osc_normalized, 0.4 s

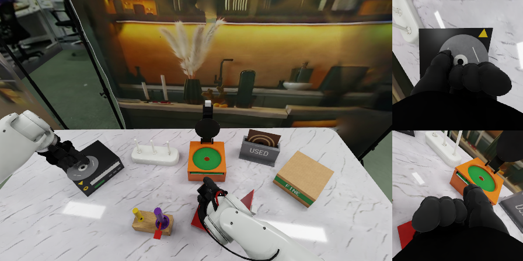R 428 -68 93, 100 -6 0, -1 -26 97, 0, tips 13 -142 183, 12 -160 185, 10 -130 121, 20 -128 110, 29 -125 98. L 525 418 101, 10 -86 -49, -3 49 -87, 0, tips -21 154 175, -28 168 177, -16 137 116, -2 136 108, 9 134 100. Camera 74 -30 702, 71 1 -71, -1 -100 -2

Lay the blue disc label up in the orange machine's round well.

[0.000, 0.000, 0.000, 0.000, 0.000, 0.000, 1.00, 0.000, 0.000, 0.000, 0.000, 0.000, 0.000, 0.000, 0.000, 0.000, 0.000, 0.000, 0.000, 0.000, 0.000, 0.000, -0.143, 0.111, 0.002, 0.000, 0.000, 0.000, 1.00, 0.000, 0.000, 0.000, 0.000, 0.000, 0.000, 0.000, 0.000, 0.000, 0.000, 0.000, 0.000, 0.000, 0.000, 0.000]
